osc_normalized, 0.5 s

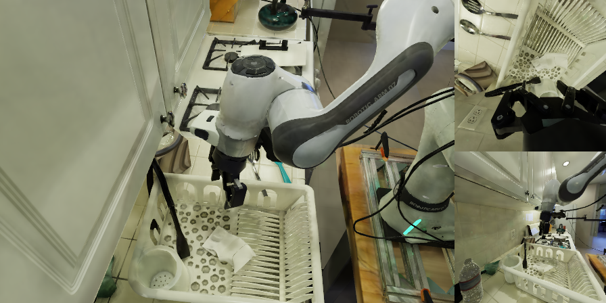R 520 144 224, 15 8 -99, -50 87 -1, 78. Camera 447 557 852, 9 -65 -75, -99 -14 0

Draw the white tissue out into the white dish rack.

[-0.044, -0.161, 0.095, -0.003, 0.005, -0.125, -1.00]
